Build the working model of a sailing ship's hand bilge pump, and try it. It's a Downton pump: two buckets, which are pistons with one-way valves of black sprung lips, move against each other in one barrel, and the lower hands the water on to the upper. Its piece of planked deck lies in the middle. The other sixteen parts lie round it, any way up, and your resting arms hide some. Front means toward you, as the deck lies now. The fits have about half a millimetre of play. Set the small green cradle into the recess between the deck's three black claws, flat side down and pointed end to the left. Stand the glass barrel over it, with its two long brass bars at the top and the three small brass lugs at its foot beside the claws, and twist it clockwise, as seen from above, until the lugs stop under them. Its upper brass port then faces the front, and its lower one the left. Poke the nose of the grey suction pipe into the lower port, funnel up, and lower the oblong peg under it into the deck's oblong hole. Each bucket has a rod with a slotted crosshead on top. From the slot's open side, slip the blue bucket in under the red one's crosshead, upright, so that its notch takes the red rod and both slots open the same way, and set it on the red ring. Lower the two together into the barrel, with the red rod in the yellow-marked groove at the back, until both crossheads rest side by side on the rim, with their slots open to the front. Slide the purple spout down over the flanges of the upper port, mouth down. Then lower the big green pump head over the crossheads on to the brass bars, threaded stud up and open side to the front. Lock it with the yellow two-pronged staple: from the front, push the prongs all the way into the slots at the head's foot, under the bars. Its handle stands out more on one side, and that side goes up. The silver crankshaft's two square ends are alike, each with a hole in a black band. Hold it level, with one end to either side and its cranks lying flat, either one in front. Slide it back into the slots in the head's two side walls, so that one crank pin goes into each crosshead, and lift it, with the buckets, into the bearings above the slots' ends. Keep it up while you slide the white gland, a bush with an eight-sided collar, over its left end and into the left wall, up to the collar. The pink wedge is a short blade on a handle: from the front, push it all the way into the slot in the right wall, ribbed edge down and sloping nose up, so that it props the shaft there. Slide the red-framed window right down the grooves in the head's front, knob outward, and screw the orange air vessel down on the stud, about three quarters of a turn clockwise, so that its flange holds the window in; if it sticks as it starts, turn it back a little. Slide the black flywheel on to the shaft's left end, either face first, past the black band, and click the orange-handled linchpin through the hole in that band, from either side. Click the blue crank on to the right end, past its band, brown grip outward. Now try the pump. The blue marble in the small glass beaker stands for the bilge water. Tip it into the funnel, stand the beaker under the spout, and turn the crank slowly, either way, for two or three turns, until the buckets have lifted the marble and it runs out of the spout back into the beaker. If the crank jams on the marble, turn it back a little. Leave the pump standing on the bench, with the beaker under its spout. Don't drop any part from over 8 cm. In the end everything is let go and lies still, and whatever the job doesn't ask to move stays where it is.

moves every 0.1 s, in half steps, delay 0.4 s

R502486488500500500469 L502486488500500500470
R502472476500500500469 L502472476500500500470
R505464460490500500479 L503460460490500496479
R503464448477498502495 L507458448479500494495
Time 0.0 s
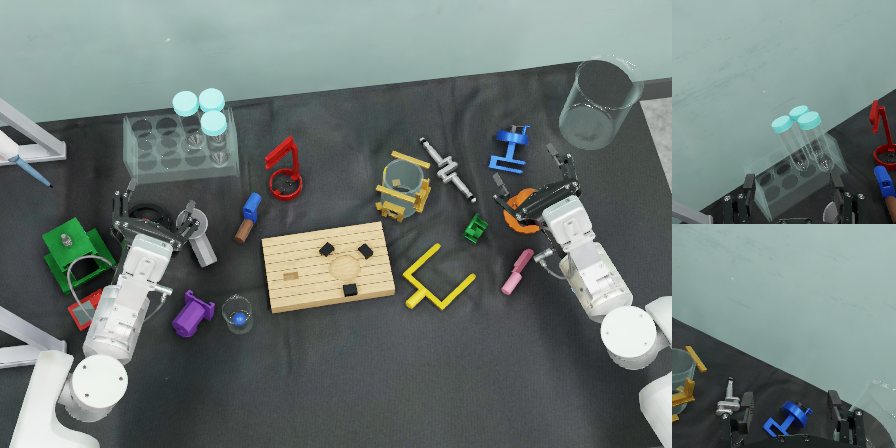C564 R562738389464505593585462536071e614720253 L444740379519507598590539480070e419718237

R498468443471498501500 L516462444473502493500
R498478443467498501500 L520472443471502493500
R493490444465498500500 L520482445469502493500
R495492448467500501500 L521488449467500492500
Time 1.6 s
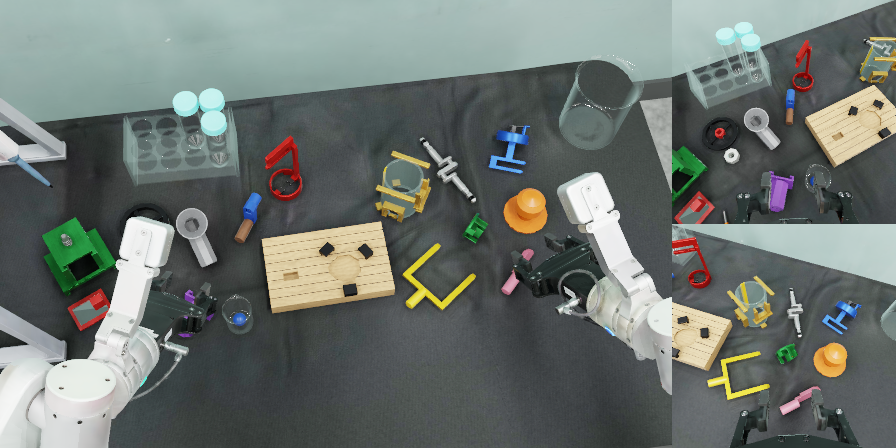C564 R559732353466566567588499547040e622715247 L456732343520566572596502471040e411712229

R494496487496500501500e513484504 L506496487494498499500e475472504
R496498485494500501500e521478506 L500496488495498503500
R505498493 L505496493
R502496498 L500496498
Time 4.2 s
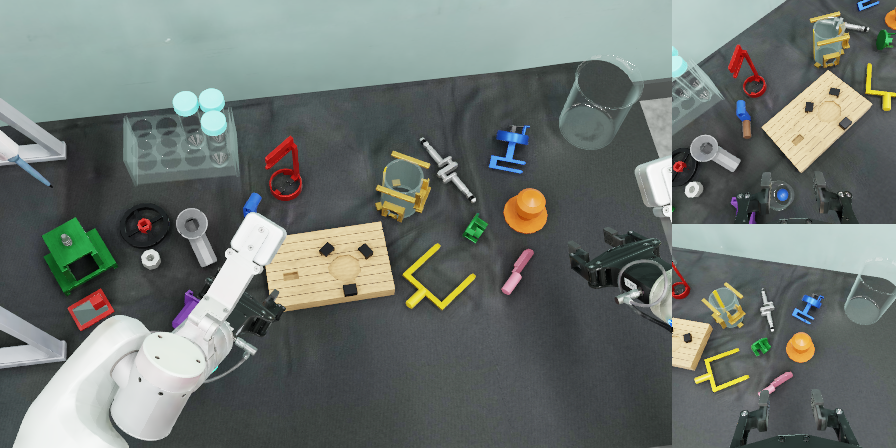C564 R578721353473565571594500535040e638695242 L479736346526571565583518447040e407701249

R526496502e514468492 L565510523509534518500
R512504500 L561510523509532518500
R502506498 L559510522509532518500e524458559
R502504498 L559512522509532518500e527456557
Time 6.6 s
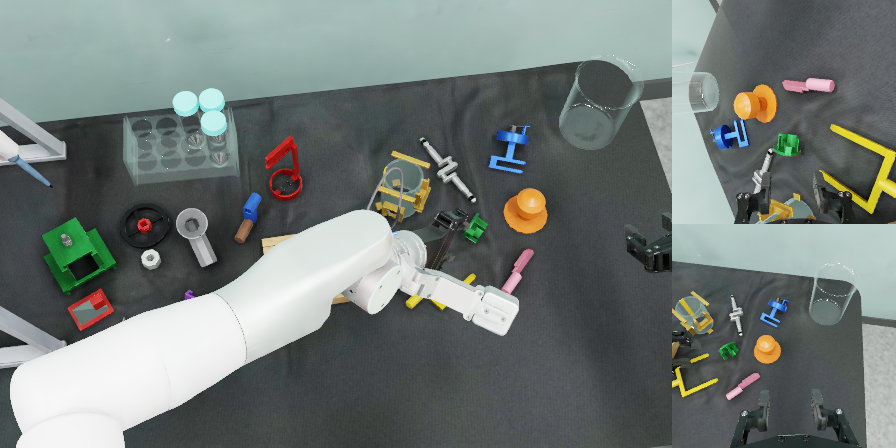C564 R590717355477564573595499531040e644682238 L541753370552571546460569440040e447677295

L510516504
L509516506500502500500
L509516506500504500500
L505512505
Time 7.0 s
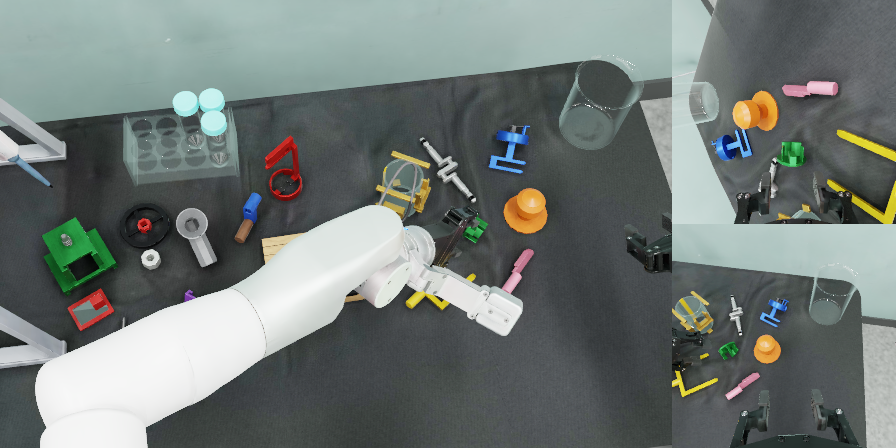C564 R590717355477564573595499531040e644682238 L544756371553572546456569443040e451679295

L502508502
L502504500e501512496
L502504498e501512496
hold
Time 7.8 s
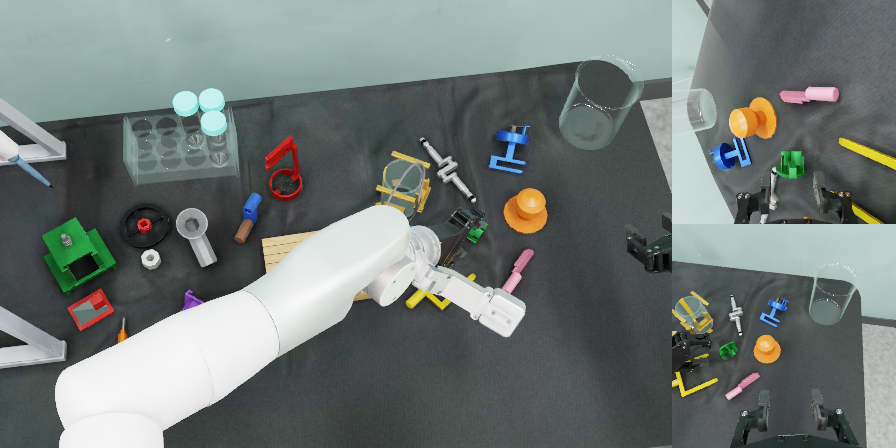C564 R590717355477564573595499531040e644682238 L546758372554571545455569444040e454681295

hold
hold
hold
L507512509502500502500
L512522514504502503500
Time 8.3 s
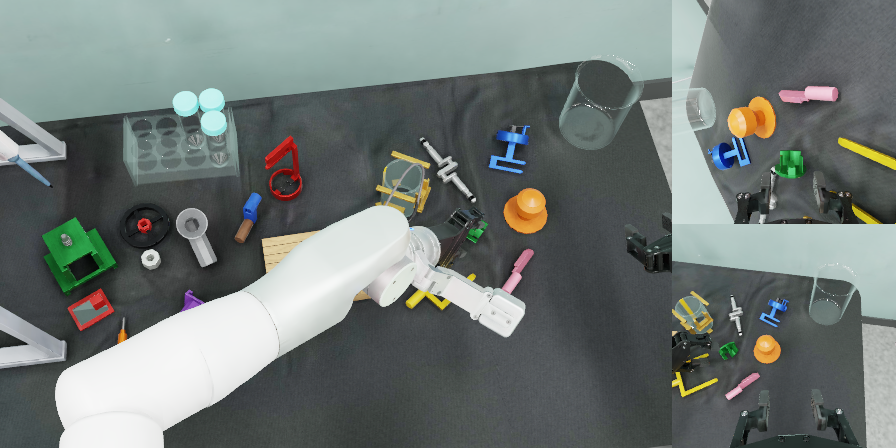C564 R590717355477564573595499531040e644682238 L545758372554571545455569444040e455682295

L515518505
L511516504
L513514506
L513516504
L510510502
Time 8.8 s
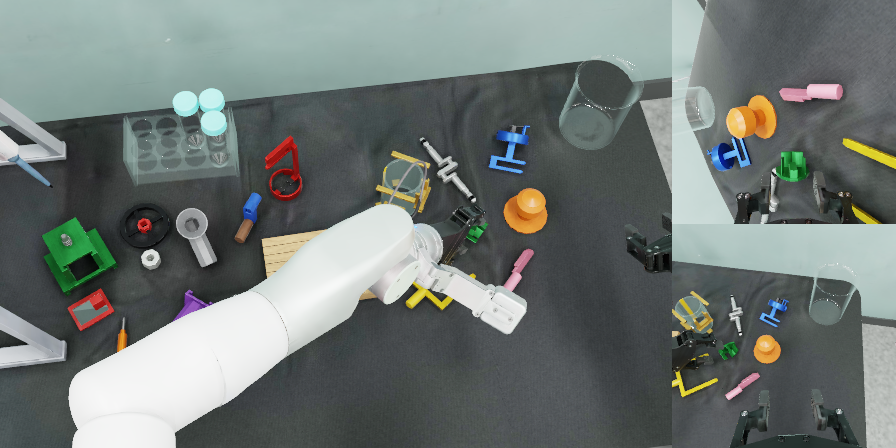C564 R590717355477564573595499531040e644682238 L547761374553571546454570445040e458683295

L508510501
L510510504
L511512504
L511512504
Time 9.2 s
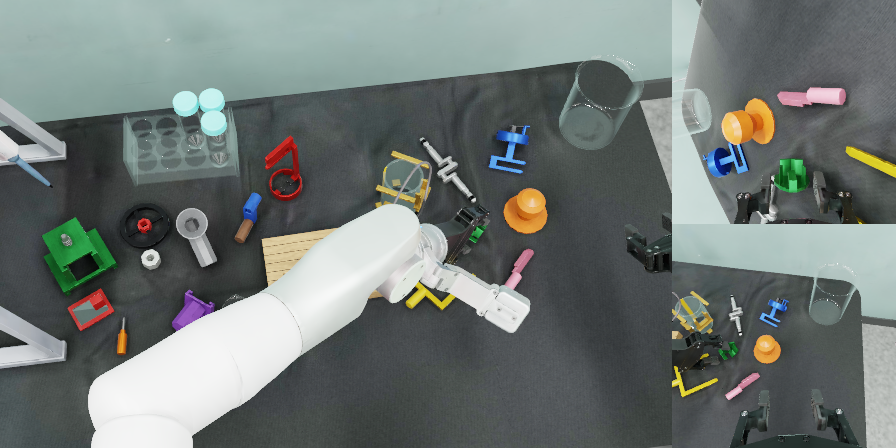C564 R590717355477564573595499531040e644682238 L548763376553571546454570445040e461685295

L508508501
L505504497
L505500497
L505500497
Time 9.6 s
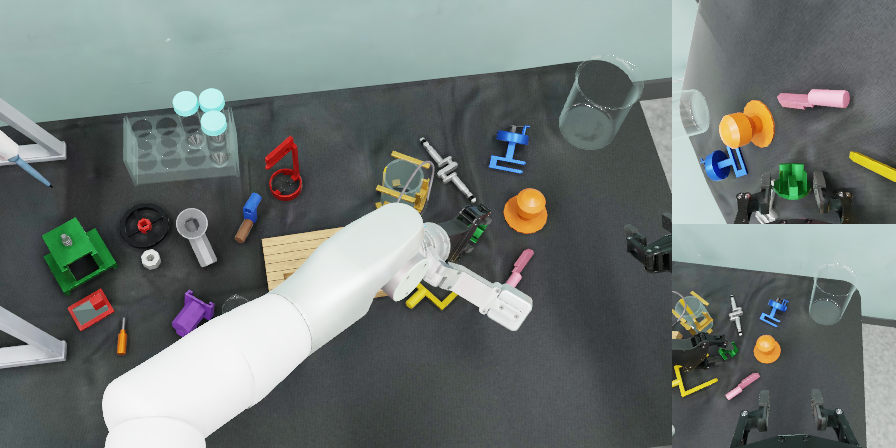C564 R590717355477564573595499531040e644682238 L549765377553571546454570445040e464686295

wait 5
L500500500500500502460
L500500500500500502460
L500498502500500500472
L496500501500500500475
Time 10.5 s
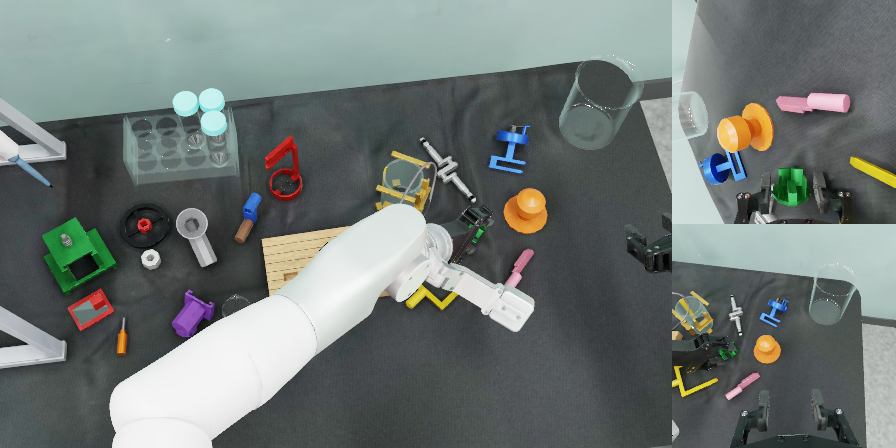C564 R590717355477564573595499531040e644682238 L550766377553571546454570445040e465686294

L498500502500500500475
L498500502500500500475
hold
hold
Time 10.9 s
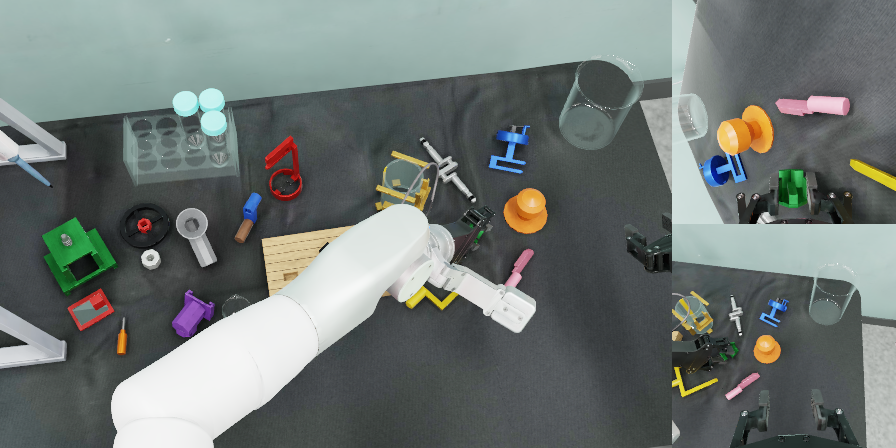C564 R590717355477564573595499531040e644682238 L550766377553572546453569445025e465686294

L500488500
L500474500
L500466502
L502466502
L500480502
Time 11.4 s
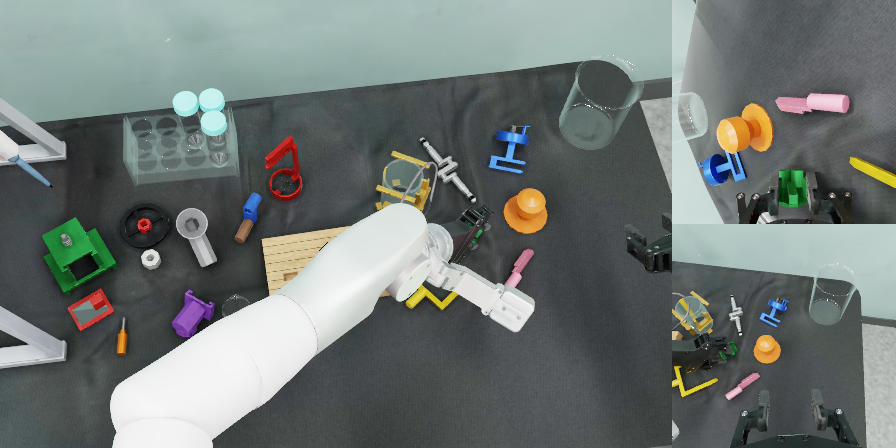C564 R590717355477564573595499531040e644682238 L550765377553572545453569445025e465685295

L500490502
hold
hold
hold
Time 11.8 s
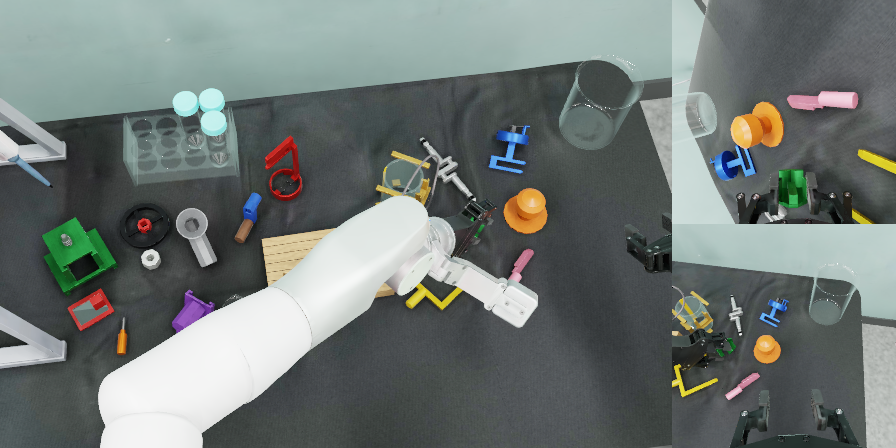C564 R590717355477564573595499531040e644681238 L550760377553572546453569446025e463683295

R474510498500490502500 L498474498495496491490
R450520494499480504500 L495452495491494484490
R441526492497470504500 L483446491486494475490
R440526494499464504500 L476454486483492469490
R446524497501462504500 L469472479479492468490
R450520498501462504500 L470482473477494468490
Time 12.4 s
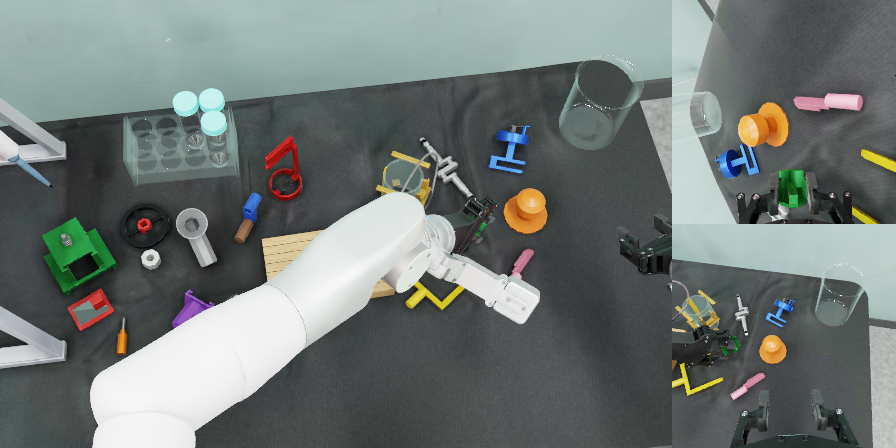C564 R585719354471564571593501537040e644680239 L550756376556570544458570442025e459682295

R451514502505464507500 L466490472475494467490
R449512501506464511500 L464494472475494469490
R449516499504462511500 L463498469474496471490
R451516500506462511500 L463498467474496471490
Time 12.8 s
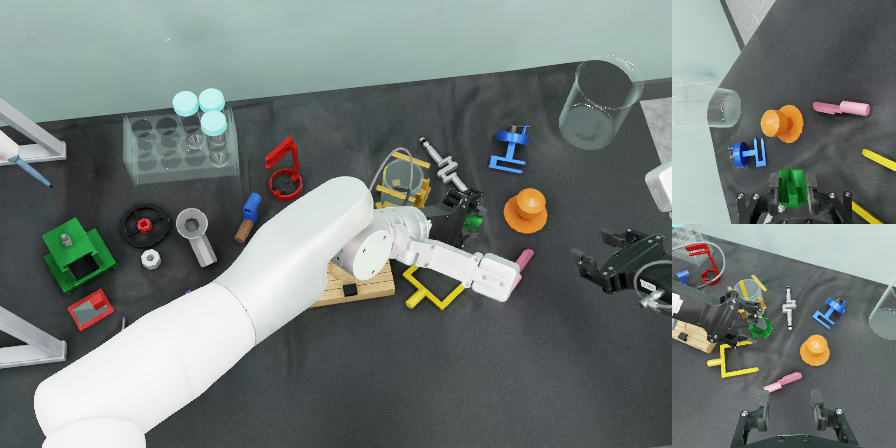C564 R573726351451564559579504561040e644679244 L545748372569562538477568430025e447683293

R451512502508464512500 L461502469472496471490
R453516500508466512500 L461502467472498473490
R451516502508466514500 L456504470472498473490
R449516501508464515500 L454504470470498473490e475534469
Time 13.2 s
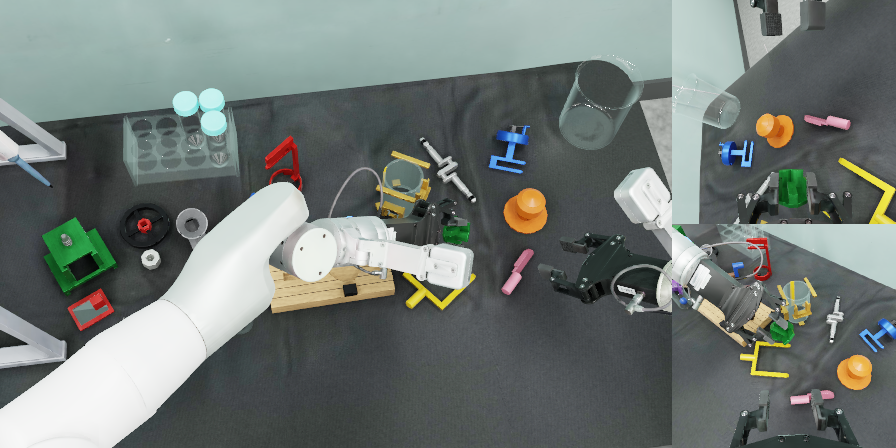C564 R563729350432558545558506581040e641686249 L538746366580552530493557418025e438688288

R447516501509464516500 L453508468470500477490
R445516501511466516500 L455504466470500477490
R441516500511466518500 L451500465470500477490
R437518499509466518500 L448502463470502477490
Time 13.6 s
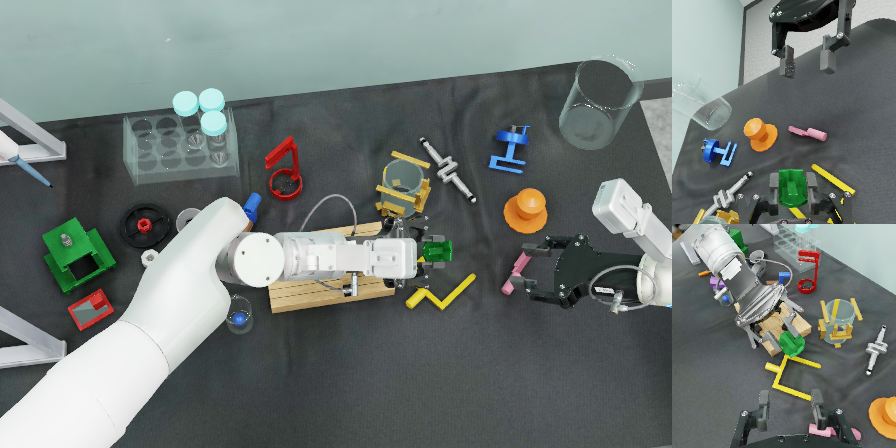C564 R554734349418549528535505594040e635694256 L531745359589540520503540408025e432692283

R439516502509472516500 L454500470474502483490
R445512503508480514500 L465500478484500489490
R455510500506484511500e469502539 L476498484489500492490
R464508500505486509500e478494535 L482500485491502494490
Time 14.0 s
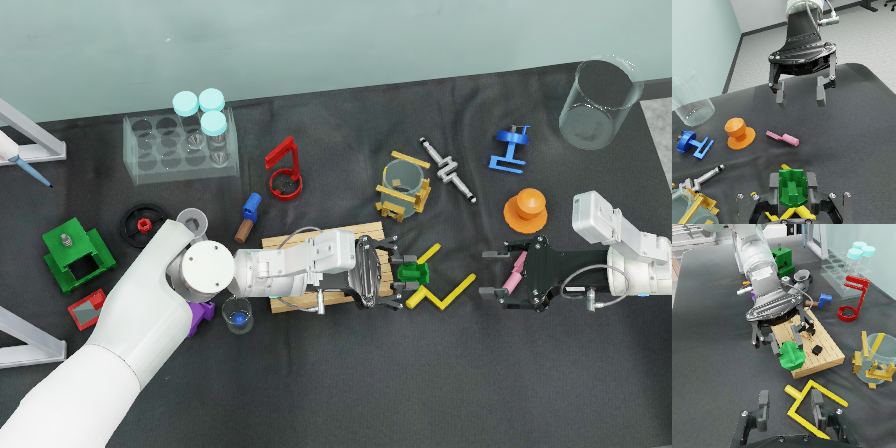C564 R543738348408538509510500600040e626702265 L522744351596527510506517402025e428697278

R473506502504490503500 L491500492494502497490
R475502502 L494502499
R480502499 L498504500
R482502499502498502500
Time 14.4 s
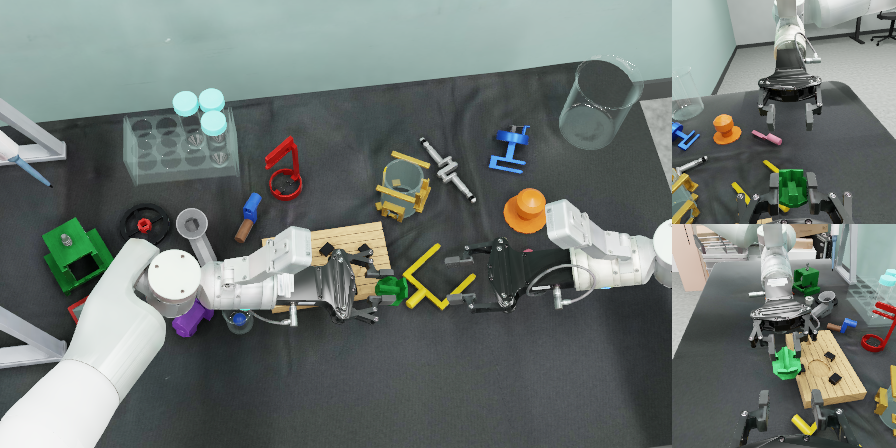C564 R534741347405530499498496600040e618705272 L517743347597522507505507400025e425698276

R482502499e497488516
R482504499500496502500e499484518
R488504500
R491500503
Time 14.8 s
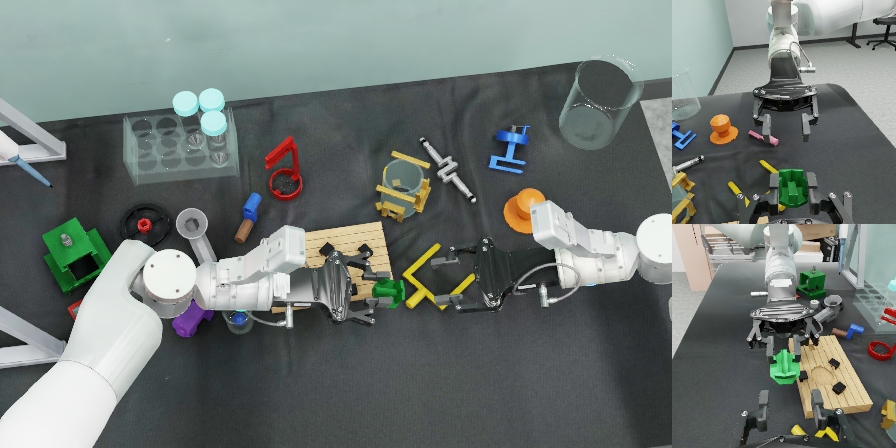C564 R531741348404529497496495600040e616705275 L516743347597522507505507400025e425698276

R494498501
R498498502
hold
hold
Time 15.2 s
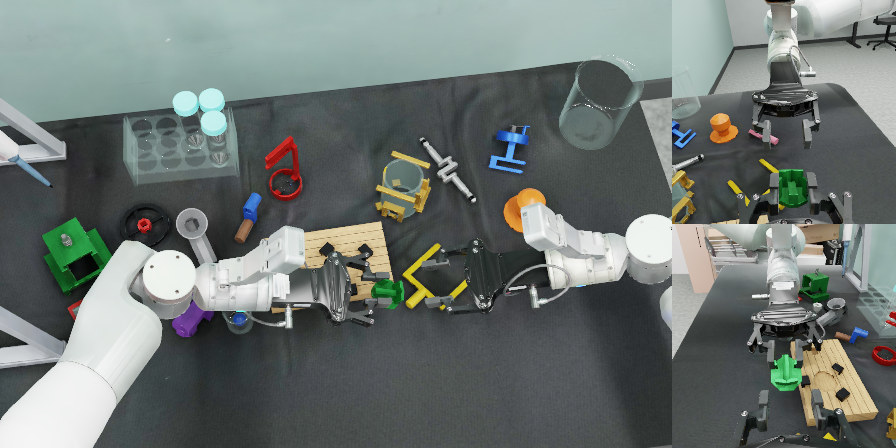C564 R528742347404528496494495600040e616703277 L516744347597522507505506400025e425698275

R496498501
hold
hold
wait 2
R489504494502498498500
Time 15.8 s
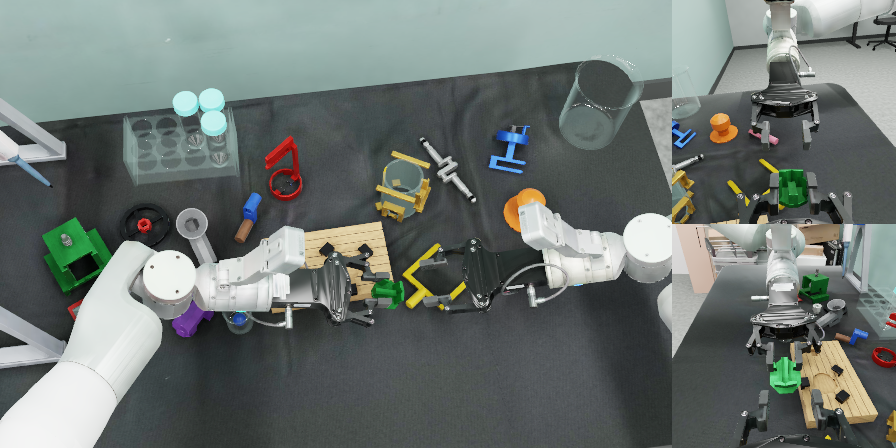C564 R528742348404528496494495600040e616703277 L516744347597522507505506400025e425698275

R479508490505498497500
R481504493
R485506495
R484508497
R482508497e501492508
R490506498e505488509
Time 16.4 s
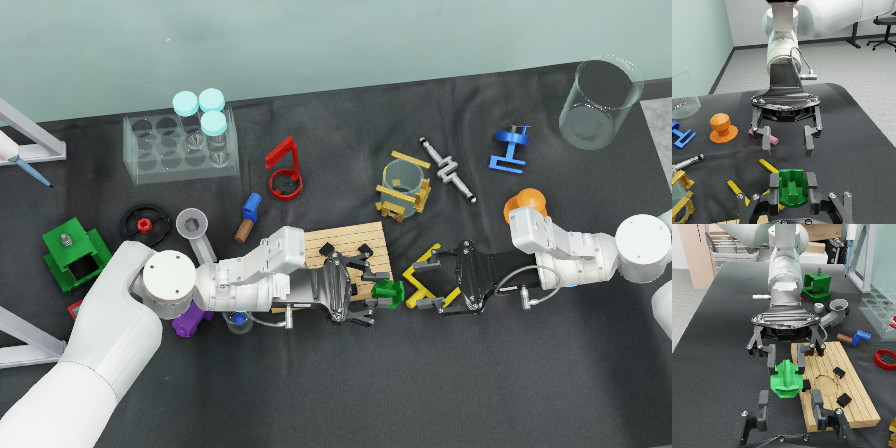C564 R525742347405530496493492599040e615704278 L516744347597522507505506400025e425698275

R494504501
R491502503
R488504500
R488504500
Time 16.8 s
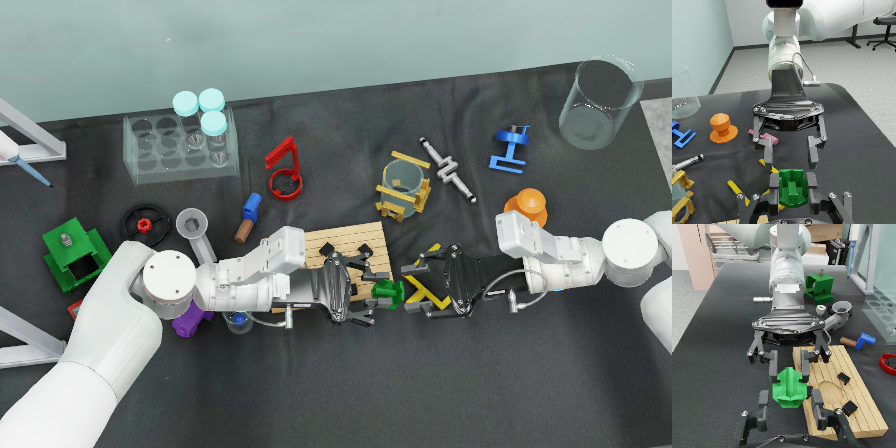C564 R522744346405529495493493599040e614703278 L516744347597522507505506400025e425698275

R492502501
hold
hold
hold
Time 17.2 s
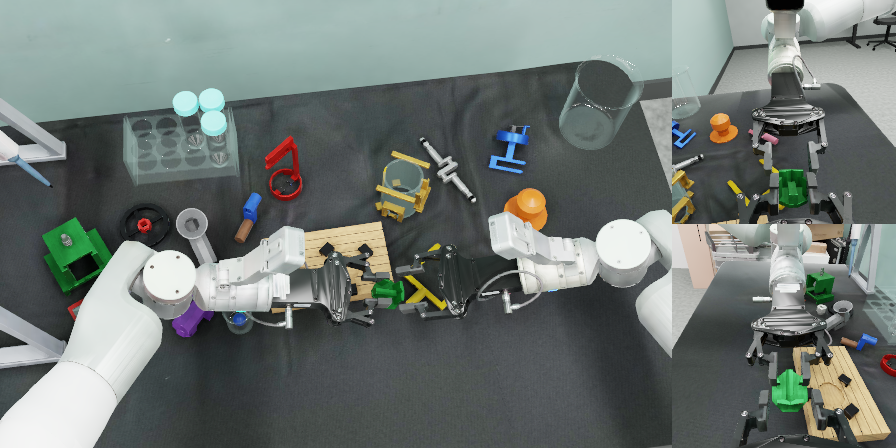C564 R520744346405529495493493599040e614703279 L516744347597522507505506400025e425698275

R500500500500502500460
R500500500500500500460
R502502498500500500472
R502502500500500500475
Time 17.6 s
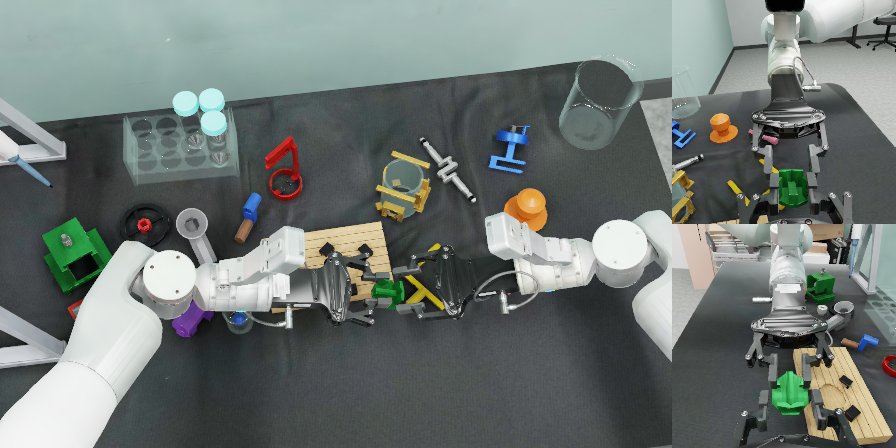C564 R520744346405530495493493599040e614703279 L516744347597522507505506400025e425698275

R502502500500500500475
R502502500500500500475
hold
hold
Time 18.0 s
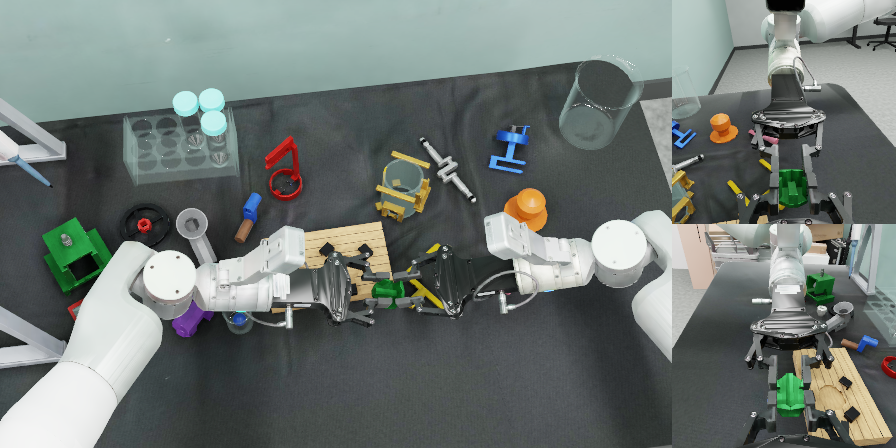C564 R520744346404529496493493599025e614703279 L516744347597521507506506400025e425699275

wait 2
L500500500500500500514
L500500500500500500509
L500500500500500500507
R498496500
R498496500
R498496500
R498496500 L486496500
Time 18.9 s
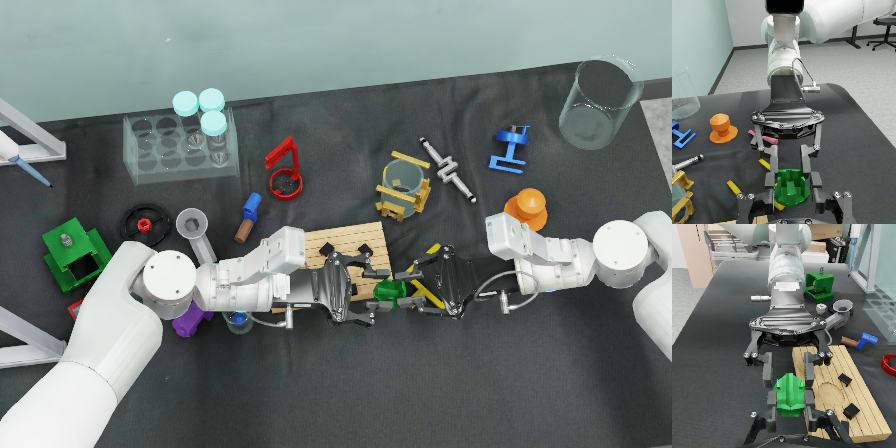C564 R520745346405530496493493600025e614703279 L516744347597521507505506400034e425698275

R498496500 L474494500
L471494501
L484494501
L486494502
L486494500
L486494500
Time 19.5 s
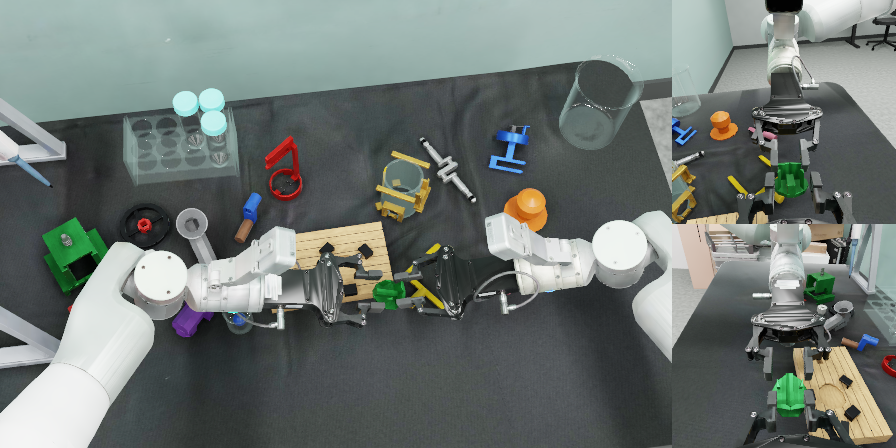C564 R520745346405529495493493599025e614703279 L512743347597522506505506400034e424698275

L486492500
L486492500
L489494502
L496496501
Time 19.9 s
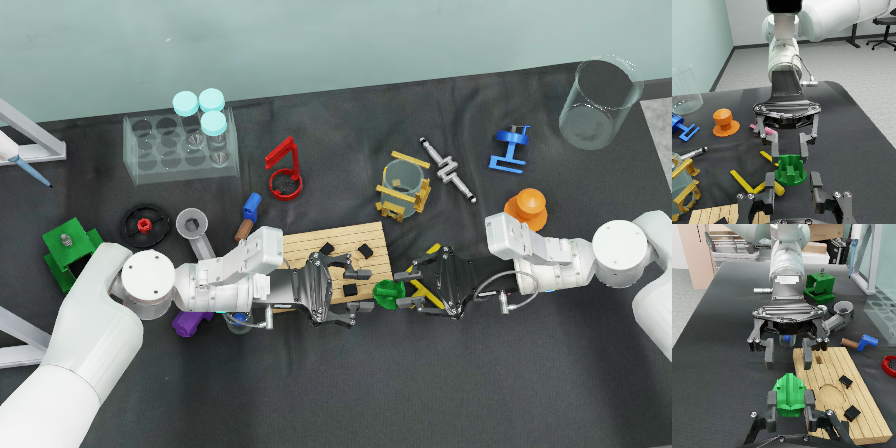C564 R520744346405529495493493599025e614703279 L510743347597522507505506400034e422697274

L498498502
hold
hold
hold
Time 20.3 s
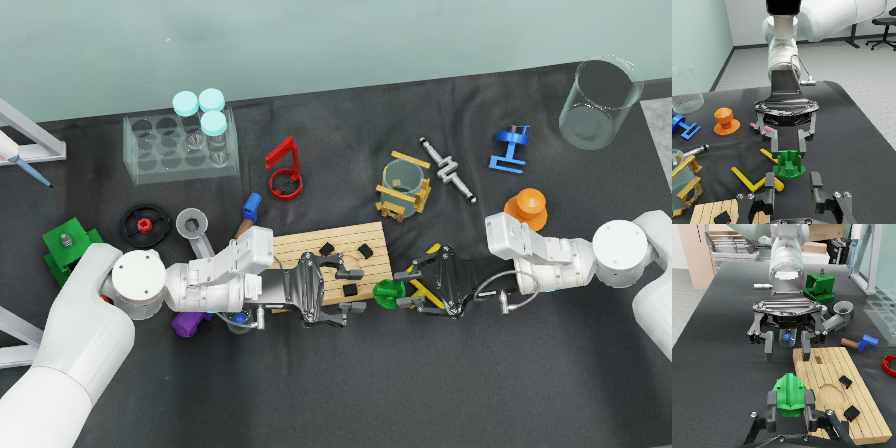C564 R520744346405529495493493599025e613703280 L508742346597522506505506400034e420696272

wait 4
R485506516500500490490 L478494496495490505500
R470512533499498482490 L457490493490482512500
R456506545500494474490 L445490487487478518500
R451504548500492465490 L450490485487476518500
R451500548502492464490 L454488486487474518500
R451500547502492466490 L458490487485474518500
R459516540500494465490 L462488487487474516500
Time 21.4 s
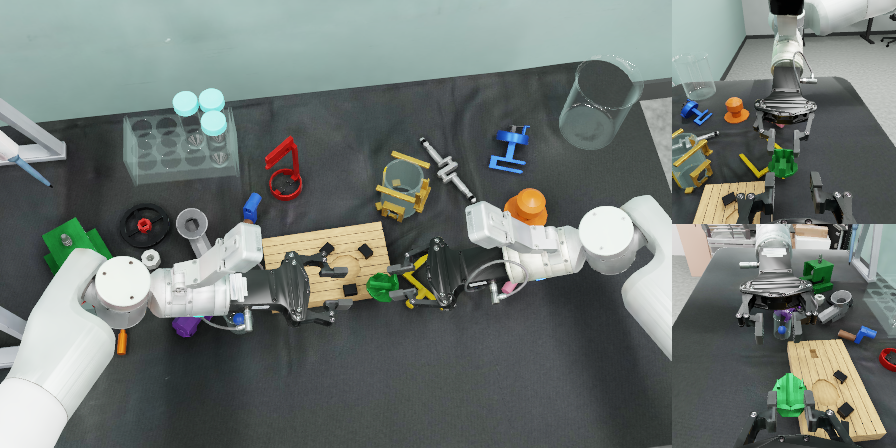C564 R516747351409541494491495600025e608700285 L500741346594529516517501401034e413692267

R463528536500494464490e412452550 L464488488489472516500
R477540518500494476490e434470531 L463488490489470514500
R488542508502496488490 L465486490489470514500
R498532500 L466488488487470514500
